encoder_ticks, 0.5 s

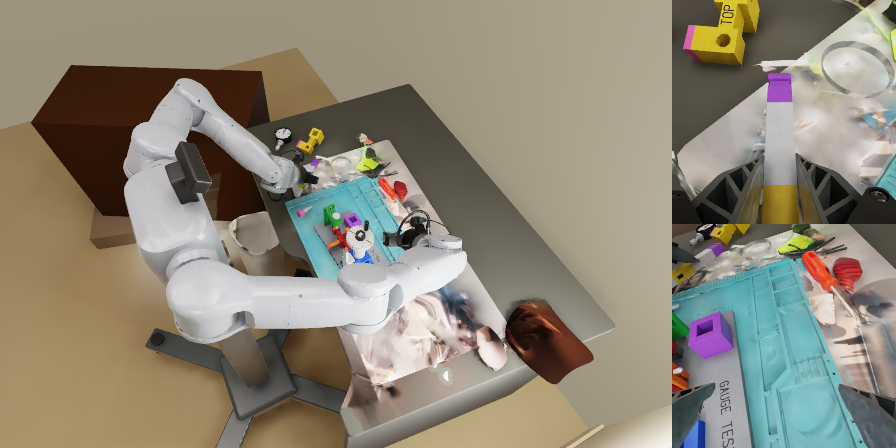R joints -9 -67 -31 -42 82 4 59, 538 -41 85, 3 76 -65, 94 -24 -24, 81. L joints 33 -26 7 -113 -112 -24 75, 405 332 30, 51 45 -73, 66 -75 0, 20. Camera 68 -577 1118, 26 51 -82, 89 -45 0
1943,1281,1692,1572,2987,2097,2716,81,2421,1753,2129,759,770,1779,2901,20

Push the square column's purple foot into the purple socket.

1943,1281,1692,1572,2987,2097,2716,83,2404,1769,2120,738,767,1788,2912,4
